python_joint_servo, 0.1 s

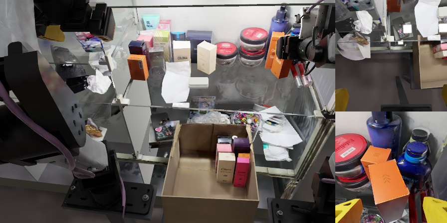R joints -2 96 46 22 -9 -4, 464 -218 128, 89 13 -44, 15 -99 -1, 61. L joints 22 64 90 -90 9 18, 197 278 305, 47 1 -88, 2 -100 0, 94. Camera -243 5 552, 68 18 -71, 16 -98 -8
right.servo_j([-0.032, 1.671, 0.811, 0.392, -0.164, -0.078])
right.gripper.move(0.061)
left.servo_j([0.379, 1.110, 1.568, -1.567, 0.163, 0.320])
left.gripper.move(0.094)

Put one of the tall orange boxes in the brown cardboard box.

right.servo_j([-0.027, 1.715, 0.850, 0.392, -0.160, -0.076])
